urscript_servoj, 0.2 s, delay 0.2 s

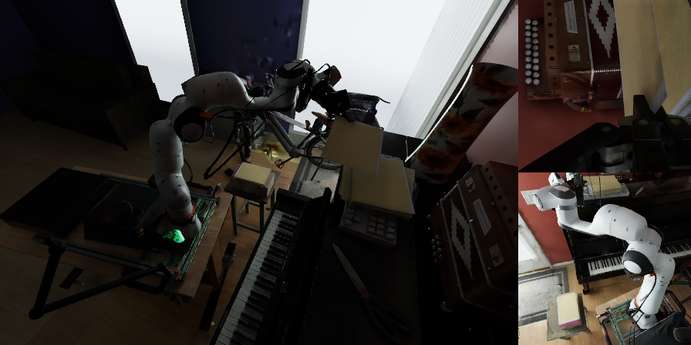R joints 44 8 -10 -82 -80 93 1, 144 -653 706, -78 -61 -16, 13 9 -99, 4. Camera -556 -518 1102, 69 17 -70, 23 -97 0
servoj([0.7707, 0.1381, -0.1659, -1.4349, -1.3986, 1.6286, 0.0130])
rq_move(244)

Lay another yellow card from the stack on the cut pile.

servoj([0.6761, 0.2517, -0.1992, -1.2887, -1.3208, 1.7620, -0.0577])
rq_move(255)
